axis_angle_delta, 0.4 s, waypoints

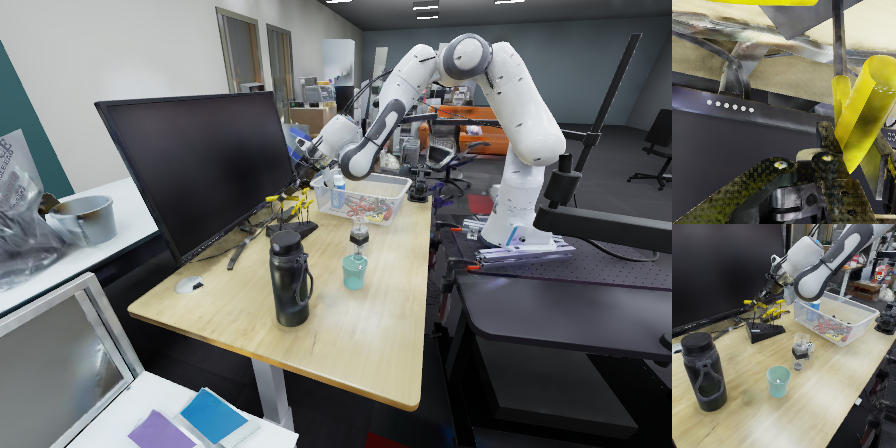R 780 74 172, 66 16 -73, -23 97 0, 17. Camera 452 903 531, 14 -87 -47, -99 -16 0

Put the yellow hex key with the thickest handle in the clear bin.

position: -2.0 -0.9 10.6; rotation: -0.79 0.61 -0.04 4.0; gripper: 0.0
